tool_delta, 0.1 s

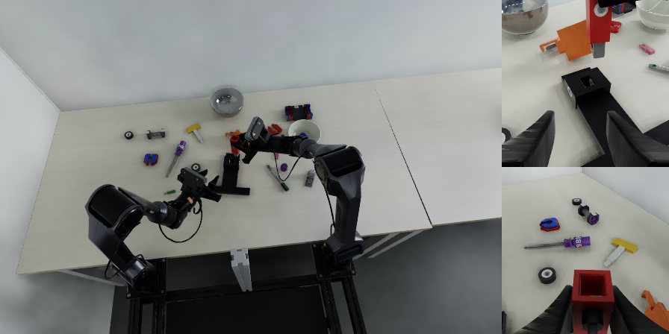R -62 846 557, -87 37 32, 36 4 93, 26. L -155 900 447, 42 44 79, 87 6 -49, 41. Camera 998, -1 88 47, 100 1 0

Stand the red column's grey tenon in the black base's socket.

R500488511517503491474 L500500500500500500501
